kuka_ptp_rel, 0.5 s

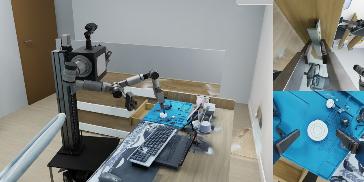R joints 164 -113 -83 -33 -13 92 -1, 658 -78 59, 26 8 -96, 29 -96 0, 73. L joints -59 -90 101 -111 -77 39 0, 431 139 -53, 63 -75 -21, 14 -15 98, 16. Torso joints 525. Base. Camera 723 -1730 809, -15 93 -34, 99 16 0

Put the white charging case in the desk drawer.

R: PTP_REL {A1 -0.66, A2 0.10, A3 0.02, A4 3.30, A5 0.00, A6 -4.30, A7 0.45}
R: GRIP(73.7)
L: GRIP(0.0)
